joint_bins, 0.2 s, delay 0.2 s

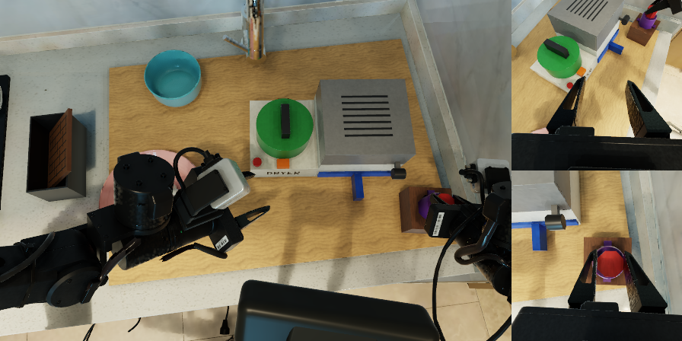R joints 20 85 -41 -19 -15 6, 379 -247 110, 64 4 -77, 7 -100 0, 29. L joints -44 83 -44 -25 -2 21, 328 64 200, 52 -70 -49, -80 -59 0, 45. Camera 208 44 702, 30 4 -95, 13 -99 0

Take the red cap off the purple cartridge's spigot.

136 120 116 149 120 134 0 128 128 128 128 128 128 124
